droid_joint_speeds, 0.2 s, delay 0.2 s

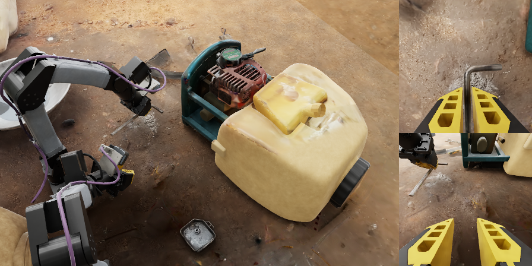R joints 78 86 33 4 44 38, 181 82 87, 78 31 -54, 38 -93 1, 34. L joints 12 94 53 -29 -3 -5, 339 293 56, 35 13 -93, 32 -95 -1, 10. Camera 97 -489 986, 31 51 -80, 86 -52 0

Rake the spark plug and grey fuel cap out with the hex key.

[0.00, 0.00, 0.00, 0.00, 0.00, 0.00, 0.63, -0.54, -0.01, 0.00, -0.09, -0.21, -0.52, 1.00]
